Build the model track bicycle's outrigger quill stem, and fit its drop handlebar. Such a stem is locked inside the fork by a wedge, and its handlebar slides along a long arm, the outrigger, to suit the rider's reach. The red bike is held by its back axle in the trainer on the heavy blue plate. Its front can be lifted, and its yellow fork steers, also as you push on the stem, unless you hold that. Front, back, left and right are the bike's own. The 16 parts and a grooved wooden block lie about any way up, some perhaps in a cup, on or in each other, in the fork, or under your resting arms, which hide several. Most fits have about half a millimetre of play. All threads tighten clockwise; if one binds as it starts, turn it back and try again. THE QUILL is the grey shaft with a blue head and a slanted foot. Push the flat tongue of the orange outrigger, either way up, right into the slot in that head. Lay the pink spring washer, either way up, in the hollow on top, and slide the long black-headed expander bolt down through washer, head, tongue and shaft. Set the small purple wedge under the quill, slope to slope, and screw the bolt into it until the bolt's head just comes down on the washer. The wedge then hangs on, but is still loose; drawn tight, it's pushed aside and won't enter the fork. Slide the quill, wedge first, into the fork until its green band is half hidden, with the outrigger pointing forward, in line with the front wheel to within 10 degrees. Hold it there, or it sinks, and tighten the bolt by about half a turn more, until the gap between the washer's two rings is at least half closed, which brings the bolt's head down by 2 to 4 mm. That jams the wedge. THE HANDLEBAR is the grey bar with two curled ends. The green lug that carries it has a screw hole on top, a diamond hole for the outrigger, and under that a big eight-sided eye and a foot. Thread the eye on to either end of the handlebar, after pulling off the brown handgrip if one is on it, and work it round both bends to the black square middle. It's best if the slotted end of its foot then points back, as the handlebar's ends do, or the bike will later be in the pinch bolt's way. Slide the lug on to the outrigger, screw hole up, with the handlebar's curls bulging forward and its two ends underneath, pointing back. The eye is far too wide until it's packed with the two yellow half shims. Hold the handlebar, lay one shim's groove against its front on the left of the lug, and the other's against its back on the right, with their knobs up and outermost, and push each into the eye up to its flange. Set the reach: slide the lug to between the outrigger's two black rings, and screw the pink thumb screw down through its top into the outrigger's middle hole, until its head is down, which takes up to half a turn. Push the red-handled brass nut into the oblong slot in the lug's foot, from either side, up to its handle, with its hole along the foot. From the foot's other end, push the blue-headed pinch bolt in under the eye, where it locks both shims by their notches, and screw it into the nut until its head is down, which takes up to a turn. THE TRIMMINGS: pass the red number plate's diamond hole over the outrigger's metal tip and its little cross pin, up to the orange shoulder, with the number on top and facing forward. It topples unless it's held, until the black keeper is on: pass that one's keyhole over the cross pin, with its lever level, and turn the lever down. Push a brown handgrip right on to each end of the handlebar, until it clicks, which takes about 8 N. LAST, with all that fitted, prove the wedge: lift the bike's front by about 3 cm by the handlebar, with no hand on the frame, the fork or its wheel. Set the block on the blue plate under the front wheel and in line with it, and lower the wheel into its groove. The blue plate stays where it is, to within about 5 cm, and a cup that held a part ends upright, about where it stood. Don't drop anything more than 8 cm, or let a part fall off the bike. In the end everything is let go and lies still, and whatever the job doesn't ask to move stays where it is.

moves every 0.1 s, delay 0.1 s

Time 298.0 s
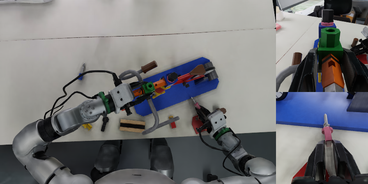C582 R555709267453548574584498555008e581648218 L510660276589525539540501408026e430652237

R495479497508486493494
R495482497509484491494
R497483497511483489494
R500482499512483488494
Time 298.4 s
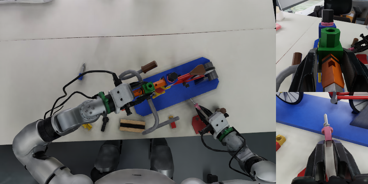C582 R553702266445547570574487566008e582643216 L510660276589525539540501408026e430652237

R500481499512483487494
R500481500513484487494
R501480501514485488494
R501479502514486488494
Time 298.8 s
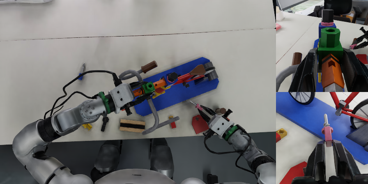C582 R554697266439546565556468576008e582639214 L510660276589525539540501408026e430652237

R502475505516487488494
R502474506517488488494
R502473507518489488494
R502471508518489489494
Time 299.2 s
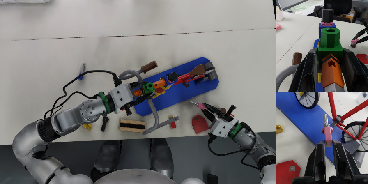C582 R554689267436544563538447576008e581637213 L510660276589525539540501408026e430652237

R502470509519490489494
R502469510519491489494
R502468510520492489494
R501467510520492490494
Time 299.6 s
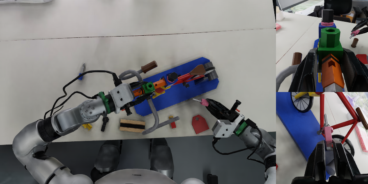C582 R555680270434539564521428566008e581634212 L510660276589525539540501408026e430652237

R500466511520493490494
R500465511521494490494
R500465511521494490494
R501466511521494490494
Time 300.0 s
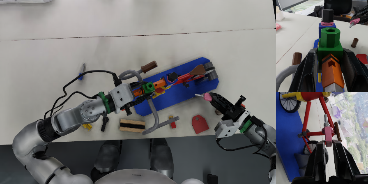C582 R555670274432532566507413549008e581632211 L510660276589525539540501408026e430652237

R501466512521495489494
R501466513521496488494
R501467514520497488494
R501468515520498487494
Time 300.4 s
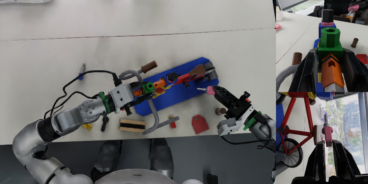C582 R554660278431526568492404528008e580631210 L510660276589525539540501408026e430652237

R501469516520498486494
R500469517520498486494
R500471519519499485494
R499472520518500485494
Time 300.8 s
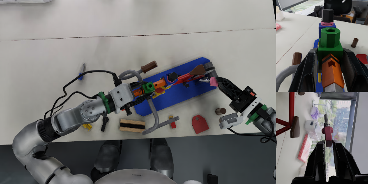C582 R554651283433523570475404507008e580630211 L510660276589525539540501408026e430652237

R498473522518501484494
R497474523518501484494
R495475525517501483494
R494476526517501483494
